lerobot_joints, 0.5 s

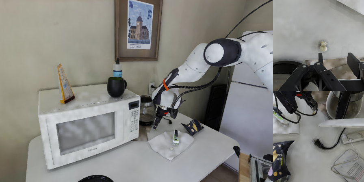R joints -17 46 -4 -105 35 160 -66, 235 632 46, -7 25 -97, -97 -25 1, 49. Camera -598 211 599, 77 56 -30, 60 -80 4
{"j1.pos": -17.1, "j2.pos": 45.7, "j3.pos": -3.6, "j4.pos": -104.9, "j5.pos": 34.8, "j6.pos": 160.3, "j7.pos": -66.1, "grip.pos": 56}

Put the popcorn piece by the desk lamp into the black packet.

{"j1.pos": -18.3, "j2.pos": 46.3, "j3.pos": -2.4, "j4.pos": -104.1, "j5.pos": 35.7, "j6.pos": 161.2, "j7.pos": -67.8, "grip.pos": 57}
